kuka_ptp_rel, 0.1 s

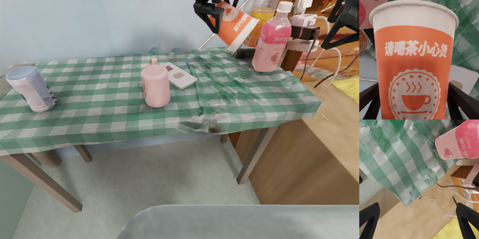R joints -106 75 -77 -107 37 45 -58, 475 -270 200, 41 14 -90, 84 -45 31, 89. L joints -98 29 -66 -84 13 7 -69, 559 -48 198, 28 -31 -91, -70 58 -41, 72. Torso joints 280. Base. Camera 64 60 345, 69 1 -72, 0 -100 0

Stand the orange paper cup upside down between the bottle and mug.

L: PTP_REL {A1 -0.67, A2 2.72, A3 -0.15, A4 -2.45, A5 -2.01, A6 -1.21, A7 -0.55}
L: GRIP(66.8)
